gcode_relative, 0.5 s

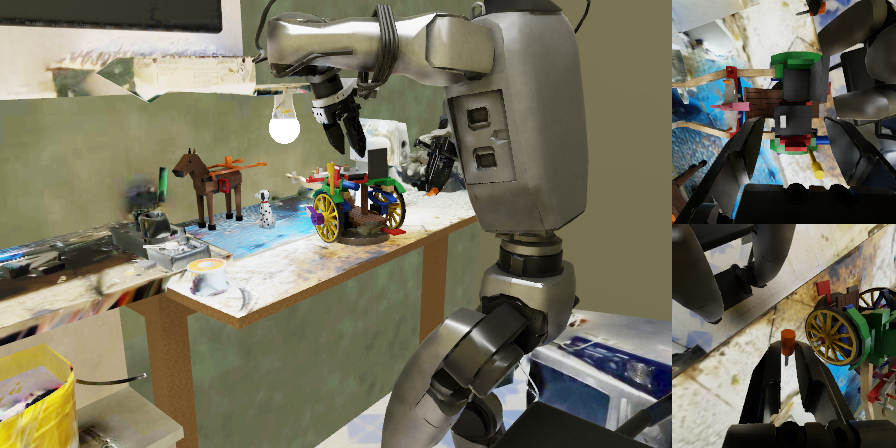R 161 -99 74, -6 55 -84, 50 74 45, 11. L 239 43 154, -14 -36 -92, -96 28 4, 56. Camera -363 749 302, 64 -71 -29, -74 -67 0

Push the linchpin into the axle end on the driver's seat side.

T1 G91 G1 X-3.9 Y9.7 Z3.9 A9.6 B10.4 C-12.8 S0.0
T2 G91 G1 X0.0 Y0.0 Z0.0 A0.0 B0.0 C0.0 S57.4
